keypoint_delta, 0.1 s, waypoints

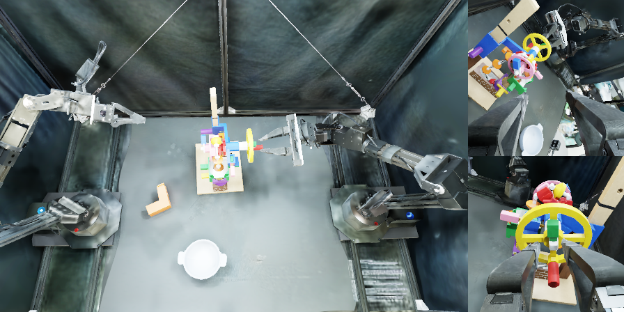R 100 786 407, -98 15 -8, -12 -27 95, 23. L -225 623 393, 90 41 12, 41 -74 -54, 42. Camera 1043, 1 90 43, 100 -2 0

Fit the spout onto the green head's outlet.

R512494502500499497500497505 L500500501502496496498504500
